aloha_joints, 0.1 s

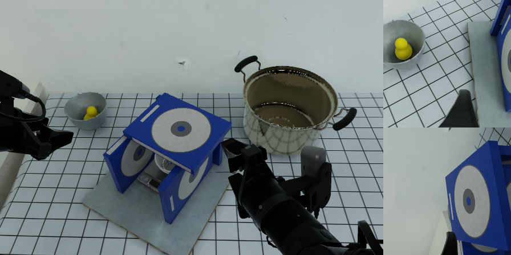R joints 59 84 -29 56 -42 53, 284 -55 221, 88 36 -31, -26 -19 -95, 65. L joints 12 79 -49 -55 39 80, 361 260 221, 63 -41 -66, -54 -84 0, 59. Camera 4 0 620, 67 2 -75, 0 -100 -3
[0.215, 1.384, -0.862, -0.954, 0.689, 1.402, 0.59, 1.026, 1.466, -0.503, 0.980, -0.731, 0.931, 0.65]

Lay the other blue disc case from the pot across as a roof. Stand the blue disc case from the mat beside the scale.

[0.215, 1.384, -0.862, -0.954, 0.689, 1.402, 0.60, 1.029, 1.456, -0.506, 0.992, -0.716, 0.917, 0.66]
